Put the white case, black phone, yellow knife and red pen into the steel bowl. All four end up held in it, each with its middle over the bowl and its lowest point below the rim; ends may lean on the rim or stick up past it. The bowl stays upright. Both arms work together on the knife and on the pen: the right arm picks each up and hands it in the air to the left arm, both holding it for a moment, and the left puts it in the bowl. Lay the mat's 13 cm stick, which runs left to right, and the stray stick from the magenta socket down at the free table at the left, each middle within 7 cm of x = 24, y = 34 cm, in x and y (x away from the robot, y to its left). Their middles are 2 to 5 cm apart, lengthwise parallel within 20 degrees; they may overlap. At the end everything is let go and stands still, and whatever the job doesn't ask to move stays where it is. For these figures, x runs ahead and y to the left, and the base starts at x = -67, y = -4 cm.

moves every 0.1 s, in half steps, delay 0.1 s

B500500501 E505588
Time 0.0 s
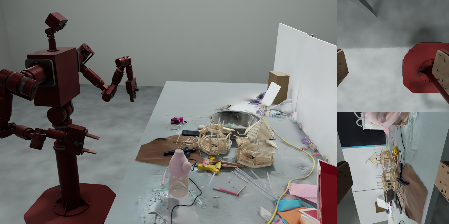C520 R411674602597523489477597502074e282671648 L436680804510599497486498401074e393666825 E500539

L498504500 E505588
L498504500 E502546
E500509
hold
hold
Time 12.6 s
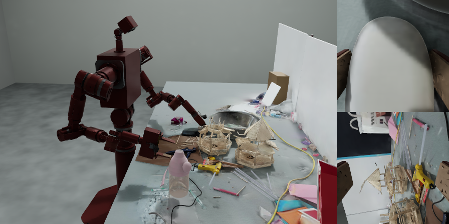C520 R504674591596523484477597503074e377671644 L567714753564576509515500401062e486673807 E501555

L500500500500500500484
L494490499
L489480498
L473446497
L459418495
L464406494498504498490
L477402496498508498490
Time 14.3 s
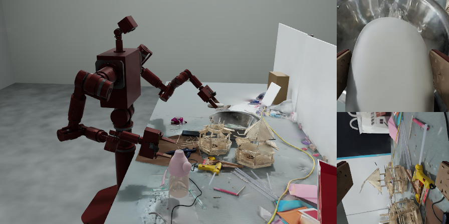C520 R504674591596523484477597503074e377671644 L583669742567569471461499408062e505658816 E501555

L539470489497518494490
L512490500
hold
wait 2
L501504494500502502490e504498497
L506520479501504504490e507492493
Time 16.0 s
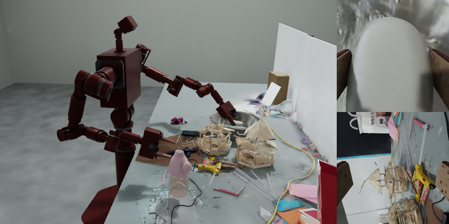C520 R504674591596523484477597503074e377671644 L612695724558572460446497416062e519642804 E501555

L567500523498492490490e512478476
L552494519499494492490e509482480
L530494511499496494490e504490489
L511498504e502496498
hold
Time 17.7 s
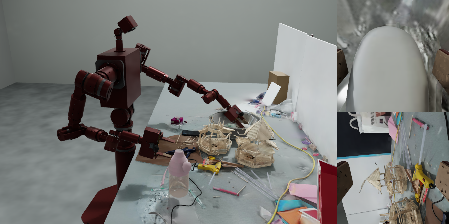C520 R504674591596523484477597503074e377671644 L626701728565567463451500413075e520639795 E501555

hold
hold
L486454499
L473408499
L469396485495500505500
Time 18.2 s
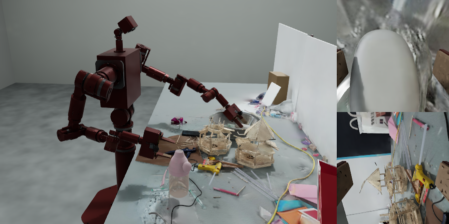C520 R504674591596523484477597503074e377671644 L623695727564567462450499413075e521637799 E501555

L461404464486500515500
L455408451483502517500
L452410446481502518500
L452416446479500520500
L450422446480500522500
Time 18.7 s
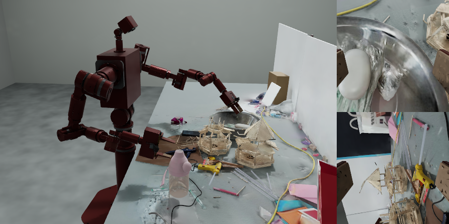C520 R504674591596523484477597503074e377671644 L612671717555569453452481415075e525629805 E501555

L450432450478502524500
L455440455474502527500
L456446457472502527500
L454448457472502527500
L452448458474502527500
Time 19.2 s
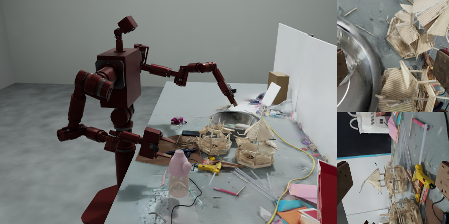C520 R504674591596523484477597503074e377671644 L599654705538568437459451423075e527624803 E501555

L452448456474500527500
L452448456472500527500
L452448456472502527500
L452448456472502527500
L452448456472502527500
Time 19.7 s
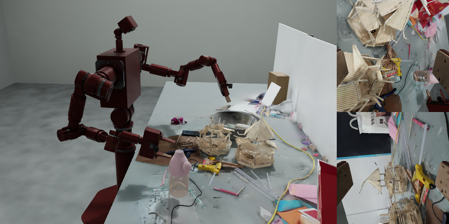C520 R504674591596523484477597503074e377671644 L587641693522558421475425438075e527624801 E501555

L454448457472502527500
L452448458472502527500
L452446458474502527500
L452448458474502527500
L452446458472502525500
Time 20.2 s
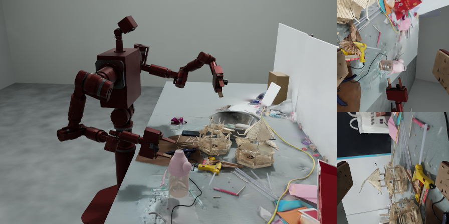C520 R504674591596523484477597503074e377671644 L575627682509541409497409459075e526627798 E501555

L452448458472502527500
L452448458472502527500
L452448458472500527500
L452448458472500527500
L454448457472502525500
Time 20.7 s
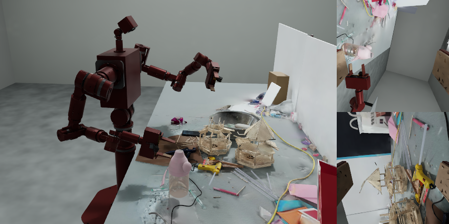C520 R504674591596523484477597503074e377671644 L562613671501517402521404483075e524633794 E501555

L473470474484502515500
L491492494
hold
hold
R531480503500500500466
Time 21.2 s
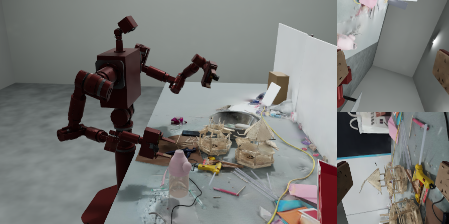C520 R504674591596523484477597503074e381672644 L558608667499508400530405492075e522636791 E501555

R560460506500500500466
R570450508500500500488e590532490
R572450507e586530480
R541470503
R512490500
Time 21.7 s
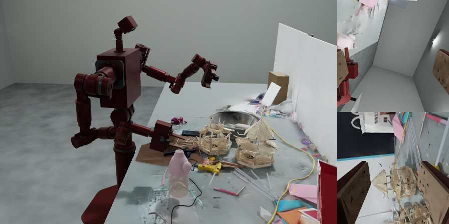C520 R518665592596524483477597504041e395677643 L558608666499508400530405492075e522636790 E501555

hold
hold
hold
R505506505502498500500e502502498
R525522516509494503500e519506493
R550540530520490509500e546512486
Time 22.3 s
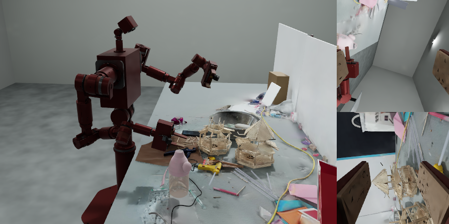C520 R520665593596524485476597505040e399678642 L558608667499508400530405492075e522636791 E501555

R571554546529486515500e571514479
R589564563536482520500e591512476
R599566578539480524500e607506471
R603562587540480531500e620498468
R600556592539480538500e632486464
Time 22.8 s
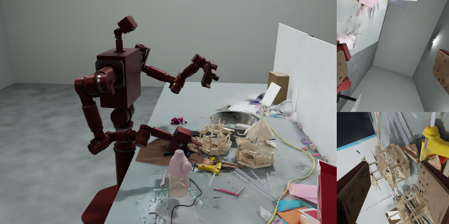C520 R541682609590543509457585530040e420680637 L558608666499508400530405492075e522636791 E501555

R590542592534480543500e637472461
R574530584529484550500e639458461
R558516571522488555500e635444461
R538500552514494556500e627432463
R522486533508500553500e614426465
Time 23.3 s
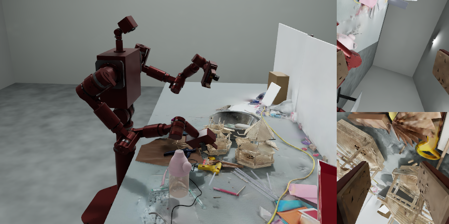C520 R560692631560572536421545542040e454670627 L558608666499508400530405492075e522636791 E501555

R509478515501504553500e600420470
R498468500497508549500e588418472
R492462489493510542500e571424477
R489464484492510534500e554436482
R489470486492508524500e536452487
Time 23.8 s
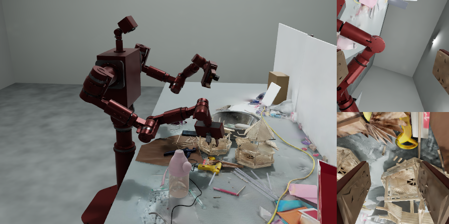C520 R559685632522592532413504549040e478651620 L558608666499508400530405492075e522636791 E501555

R492480491494506513500e521472494
R497492496499502504500e508488499
hold
hold
hold
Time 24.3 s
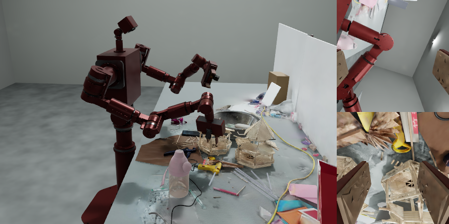C520 R558683631518594530414500551040e481646618 L558608666499508400530405492075e522636791 E501555

hold
R505514505e500500500
R516548521500498500500e496506503
R523588539498496500500e494512503
R519616549e491516504
R512624547e489518504
R502610536e490516502
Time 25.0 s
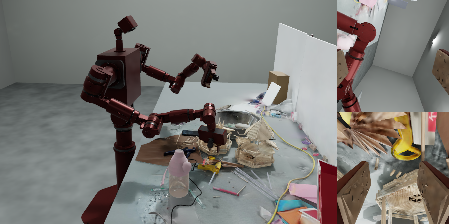C520 R563703639517594529413501549040e480648619 L558608666499508400530405492075e522636791 E501555

R498572523e494510501
R499528508e498502500
R500504502
hold
hold
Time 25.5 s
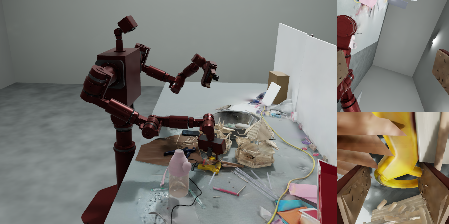C520 R563715643517594529413500549040e479650619 L558608666499508400530405492075e522636791 E501555

hold
R500502500
R500506500
R500506500
R500506500
R500500500
R500500500
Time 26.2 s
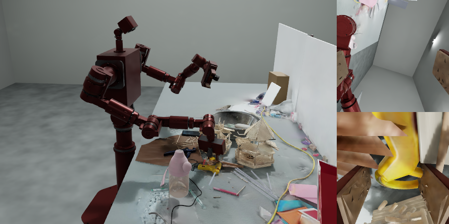C520 R563716643517594529413500550040e479650619 L557608666498508400530405492075e522636790 E501555

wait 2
R500500498
R497498496
R497498494
R497500494
R497500494
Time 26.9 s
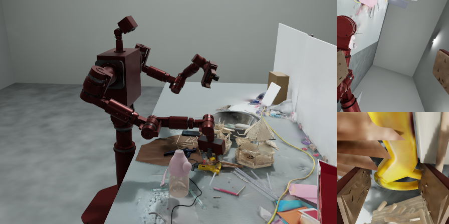C520 R562716642517594529413500550040e478651619 L557608666498508400530405492075e522636790 E501555

R497498496
hold
R500500498500500500494
R500500500500500500494
R500500500500500500489
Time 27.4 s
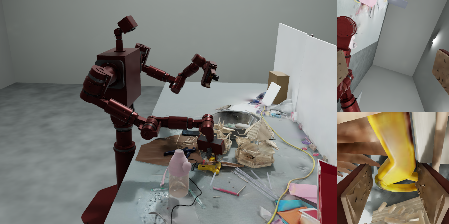C520 R562716642517594529413500550036e478651619 L557608666498508400530405492075e522636790 E501555

R500498500500500500489
R500500500500500500489
R500500500500500500489
R500500500500500500489
R500500500500500500494
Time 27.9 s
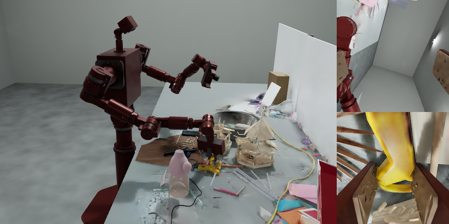C520 R562715641517594529413500550027e478651619 L557608666498508400530405492075e522636790 E501555

R500500500500500500494
R500500500500500500494
R500500500500500500504
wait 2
R501496508
R501494516
R501490518
R501488518
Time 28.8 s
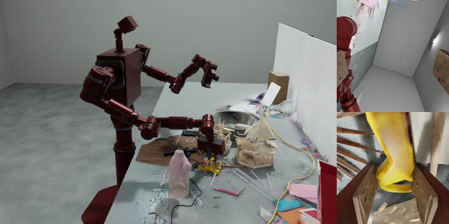C520 R562715642517594529414500550027e478651619 L557608666498508400530405492075e522636790 E501555

R502478512
R501468506
R502464500
R500464498
R496450491
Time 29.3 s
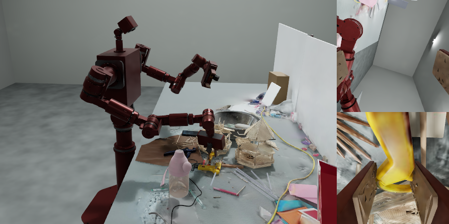C520 R562708644517594529413500550027e479650620 L557608666498508400530405492075e522636790 E501555

R492438481
R489428472
R486422468
R487422476503498495500
R489426486508494488500
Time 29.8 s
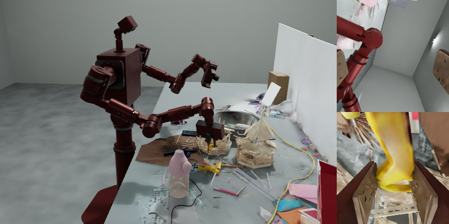C520 R559690639517594529413501549027e479649618 L557608666498508400530405492075e522636790 E501555

R489432496512488479500
R490438502516486475500
R491440508517484472500
R492440510517484472500
R490440512517484472500
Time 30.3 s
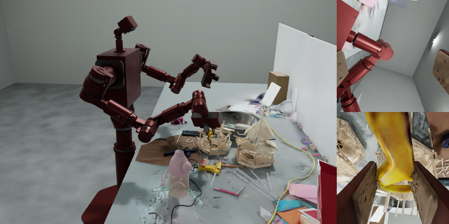C520 R557672639532584544409514539027e476653615 L557608666498508400530405492075e522636790 E501555

R490438512517484472500
R490438514519484472500
R492438514519484472500
R492438514517486472500
R493438516517486472500e494504513
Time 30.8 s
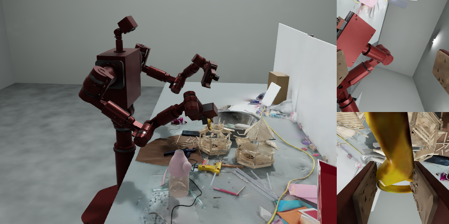C520 R554655643543565562410532529027e473656615 L557608666498508400530405492075e522636790 E501555

R493438518517484472500
R492436522519484472500
R493430526519484470500
R493426528517484472500
R494424532517484472500
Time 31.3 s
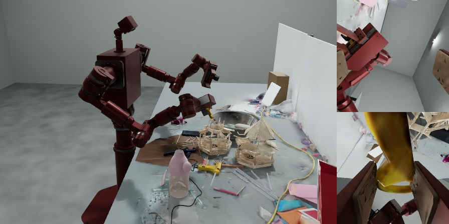C520 R552638647547542578417551523028e473656617 L557608666498508400530405492075e522636790 E501555

R496422533517484470500
R496424533519484472500
R494424536519484472500
R495424538517484472500
R495422538517484472500e511486504
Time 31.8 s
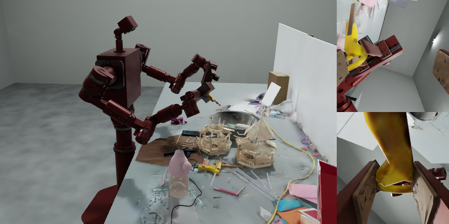C520 R551618656542516589430568521028e475653622 L557608666498508400530405492075e522636790 E501555

R494422536519484472500e512486500
R494426536517484470500
R498458521509490484500
R499488506
hold
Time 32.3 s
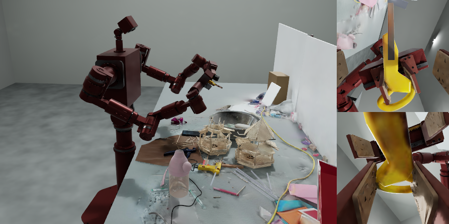C520 R550602665532496595443579523028e478649625 L557608666498508400530405492075e523636790 E501555

hold
hold
R499490508 L500488490500500500485
R499480514 L500478478500498500485
R499478516 L501472473500498500494
R501480518 L501472473
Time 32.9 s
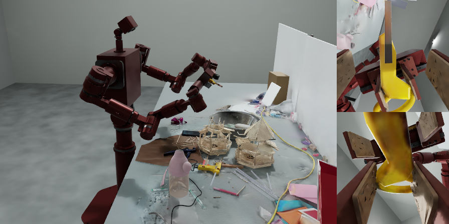C520 R550600666532496595442578523028e479648625 L558605664499508400530405492061e523634788 E501555

R500486512e501504486 L499482484500500500460
R499492506e498508480 L499494496500500500460
R500498502 L502500500500500500465
R500498502 L500500500500500500476
R501498504 L500500500500500500483
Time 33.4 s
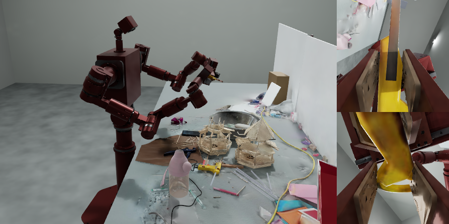C520 R550597669532495595443578523027e479648624 L557602661499508400530405492018e524631786 E501555

R501498504 L502502500500500500483
R499496504e499506484 L500500500500500500483e504492509
R499496504e499508482 Le506492511
R499498504
R500498502
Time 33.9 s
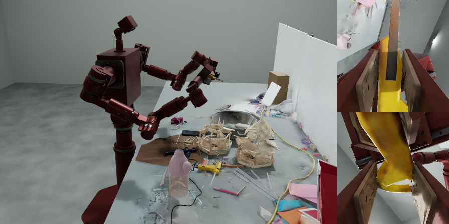C520 R550596669533496594442578523027e479648621 L558602661499508400530405493018e524630787 E501555

R500496502
R501496504
hold
Re499506492
Re498506490
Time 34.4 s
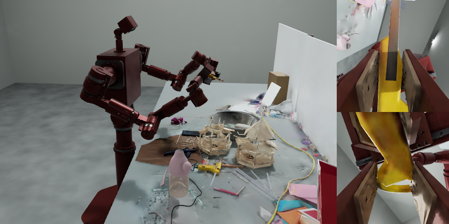C520 R550596669533496594442578523027e479648621 L558601661499507400530405493018e524630787 E501555

hold
hold
hold
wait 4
R498500500502500498537
R498502500502500498537
